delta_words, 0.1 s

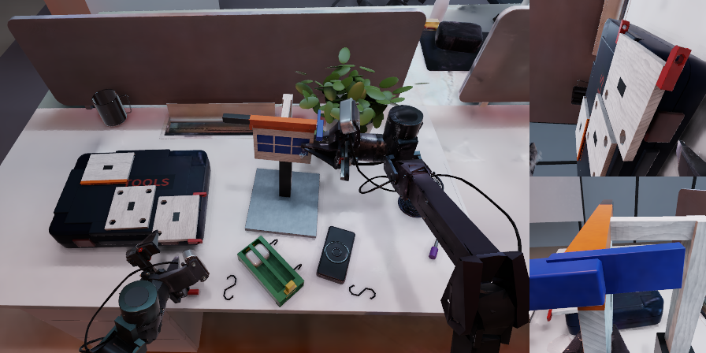R 72 521 487, -99 1 14, 14 0 99, 11. L -237 678 332, -2 26 97, 32 92 -24, 81. Camera 815, -3 79 61, 100 3 0

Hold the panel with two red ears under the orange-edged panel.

R right 1 up 2 tipaway 1 open 19 L left 3 down 8 away 4 tipleft 3 close 42
